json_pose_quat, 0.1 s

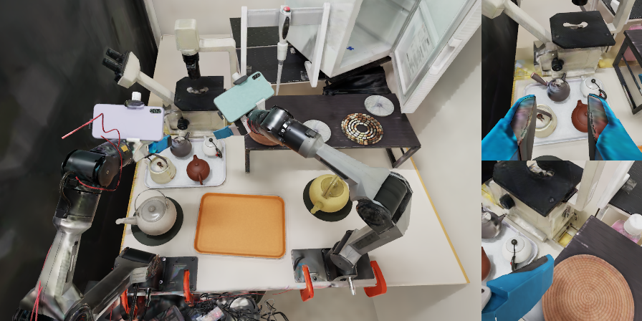R 386 16 240, 68 31 -67, 53 -84 15, 110. L 297 234 301, 77 -10 -63, -13 -99 -1, 56. Camera -182 11 905, 54 -2 -84, -5 -100 -1
{"right": {"position": [0.386, 0.016, 0.240], "rotation": [0.045, -0.868, -0.284, -0.405], "gripper": 0.110}, "left": {"position": [0.297, 0.234, 0.301], "rotation": [0.025, 0.902, -0.061, 0.427], "gripper": 0.056}}

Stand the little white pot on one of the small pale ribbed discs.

{"right": {"position": [0.394, 0.046, 0.218], "rotation": [0.046, -0.860, -0.302, -0.408]}, "left": {"position": [0.303, 0.271, 0.303], "rotation": [0.001, 0.893, -0.018, 0.450]}}
